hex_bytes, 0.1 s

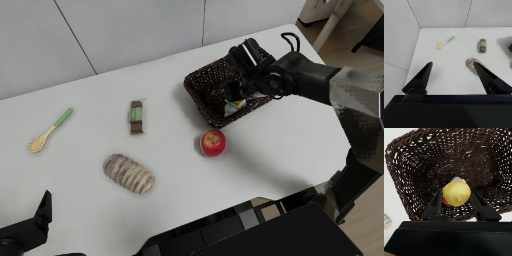R 133 572 394, -13 87 48, 96 0 26, 54. L -320 458 63, -28 50 82, 95 0 32, 91. Camera 677, 0 90 43, 100 0 0

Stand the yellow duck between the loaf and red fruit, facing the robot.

800800800800800800DBA800800800800800800000
